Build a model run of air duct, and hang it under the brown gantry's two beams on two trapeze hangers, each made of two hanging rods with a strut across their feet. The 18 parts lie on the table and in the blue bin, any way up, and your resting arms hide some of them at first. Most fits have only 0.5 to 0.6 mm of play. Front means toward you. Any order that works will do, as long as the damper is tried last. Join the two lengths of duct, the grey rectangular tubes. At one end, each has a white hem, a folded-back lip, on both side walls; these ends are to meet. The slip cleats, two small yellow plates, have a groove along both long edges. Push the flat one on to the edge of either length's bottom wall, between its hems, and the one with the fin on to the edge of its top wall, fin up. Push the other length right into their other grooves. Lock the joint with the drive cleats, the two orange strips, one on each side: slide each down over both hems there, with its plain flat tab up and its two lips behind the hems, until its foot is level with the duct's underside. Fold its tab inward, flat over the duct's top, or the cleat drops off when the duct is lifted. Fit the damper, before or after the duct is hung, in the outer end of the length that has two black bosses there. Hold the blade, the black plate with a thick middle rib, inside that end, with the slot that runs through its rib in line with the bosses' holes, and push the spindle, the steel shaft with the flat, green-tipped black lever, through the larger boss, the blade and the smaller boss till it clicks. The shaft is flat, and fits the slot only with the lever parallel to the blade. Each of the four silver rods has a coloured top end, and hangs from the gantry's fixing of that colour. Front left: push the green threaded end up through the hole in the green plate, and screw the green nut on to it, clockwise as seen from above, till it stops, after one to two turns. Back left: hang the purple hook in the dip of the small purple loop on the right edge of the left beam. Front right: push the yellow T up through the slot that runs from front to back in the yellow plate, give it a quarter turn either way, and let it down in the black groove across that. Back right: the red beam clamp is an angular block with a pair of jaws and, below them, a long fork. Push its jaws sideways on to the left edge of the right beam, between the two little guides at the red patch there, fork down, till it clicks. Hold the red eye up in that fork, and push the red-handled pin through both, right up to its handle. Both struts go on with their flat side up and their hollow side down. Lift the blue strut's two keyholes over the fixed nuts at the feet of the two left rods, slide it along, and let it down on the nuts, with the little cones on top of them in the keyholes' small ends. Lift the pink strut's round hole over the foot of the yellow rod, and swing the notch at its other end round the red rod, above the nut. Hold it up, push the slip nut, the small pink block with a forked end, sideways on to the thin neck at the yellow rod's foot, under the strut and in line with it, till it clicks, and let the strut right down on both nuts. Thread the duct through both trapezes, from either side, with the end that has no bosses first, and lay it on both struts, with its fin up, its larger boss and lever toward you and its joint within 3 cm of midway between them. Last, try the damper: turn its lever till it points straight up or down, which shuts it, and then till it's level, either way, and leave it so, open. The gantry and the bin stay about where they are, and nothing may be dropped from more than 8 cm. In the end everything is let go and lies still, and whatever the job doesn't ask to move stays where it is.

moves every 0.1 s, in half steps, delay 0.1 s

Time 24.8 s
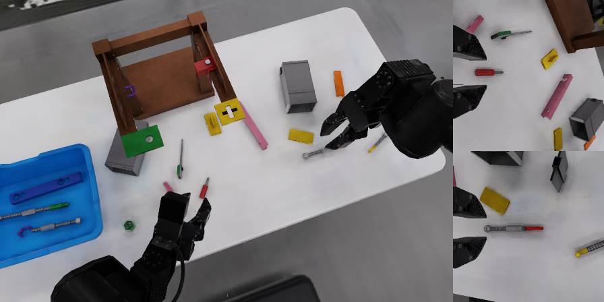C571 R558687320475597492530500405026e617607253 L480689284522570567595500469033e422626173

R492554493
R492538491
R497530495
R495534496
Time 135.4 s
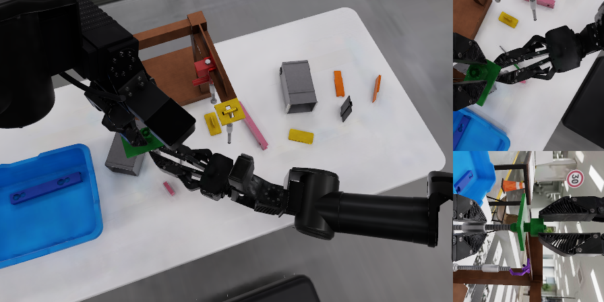C571 R459658304409500541541500591013e589622255 L462635302501600500430500429021e422543233

L498500506502536501490
L498500506502536501490
L498500506501534498490
L498502506501534498490
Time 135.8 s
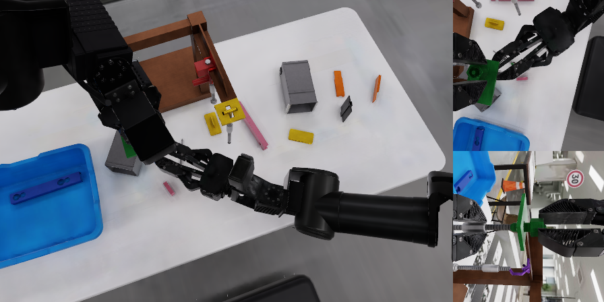C571 R459658304409500541541500591013e589622255 L461635302500600499413500451021e423546235

L498502506502520501490
L500502506
L500500506
L500498506
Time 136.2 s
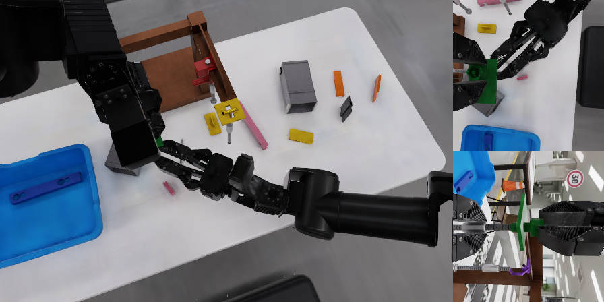C571 R459658304409500541541500591013e589622255 L461635302500600499408500462021e424548236

L500500500
hold
hold
hold
hold
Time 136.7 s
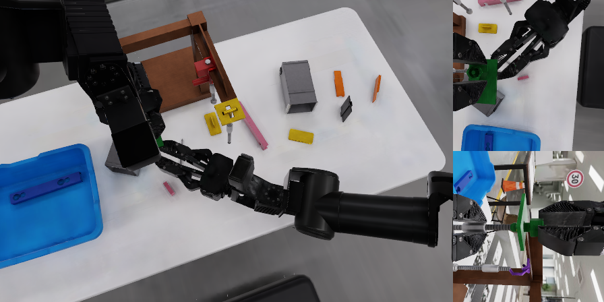C571 R459658304409500541541500591013e589622255 L461635302500600500408500461021e424547236

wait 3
L500500500498500499528
L500500500498500499528
L500500500498500499523
R501504498 L503502497498502499508
R501504498
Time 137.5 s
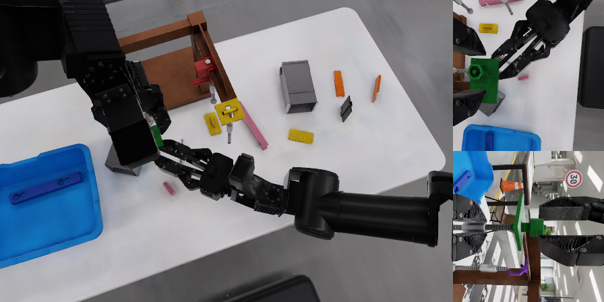C571 R458657304409499541541500591013e589622256 L461635302500600499408500461047e424548236

R500504500
R502504501
hold
L500500500500470500500
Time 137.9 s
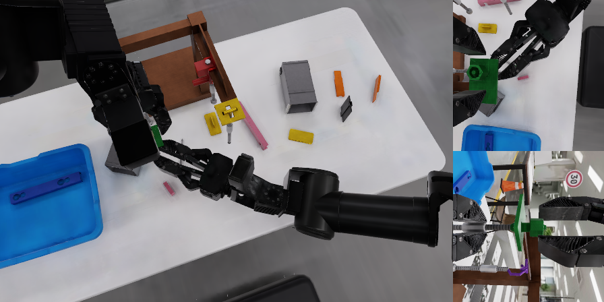C571 R458657304409499541541500591013e589622256 L461636302500600499408500462047e424547236

L500500500500440500500
L497498495499432502500
L499498496499434502500
L499498496499434502500
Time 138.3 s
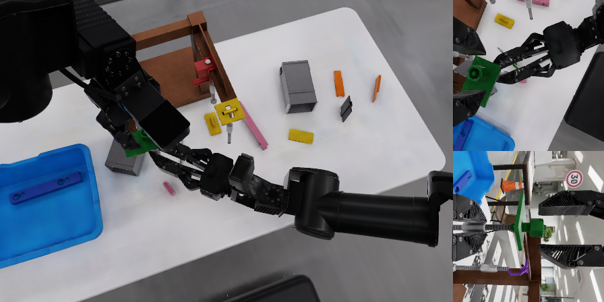C571 R459657304409499541541500591013e589622256 L462636303501600499432500427047e421545233

L499498497502432501500e494498494
L498498499502432501500e498504499
L505500497500432500500
L504500499500434500500
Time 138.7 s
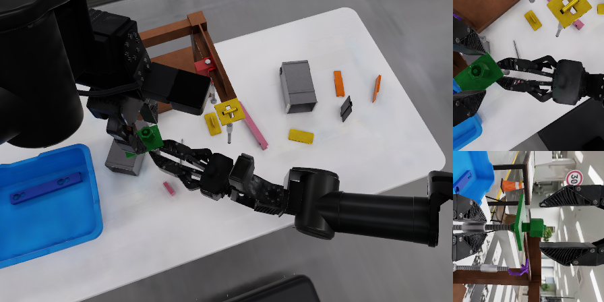C571 R459657304409499541541500591013e589622256 L461635302501600499478500402047e421544232

L504498501500434500500
L499500502500432500500
L501500503502432501500
L501498503502432501500
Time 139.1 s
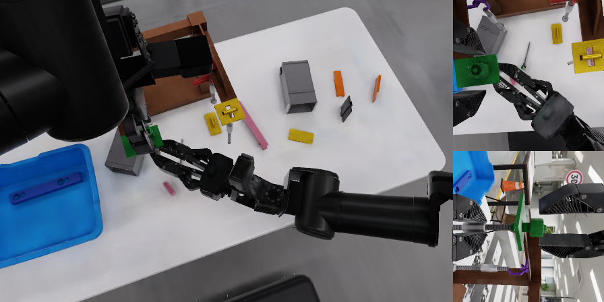C571 R459657304409499541541500591013e589622256 L461636302501600500529499404047e425546236

L503498503500432500500
L503498503500430500500
L506500502501430498500
L504498508501460496500
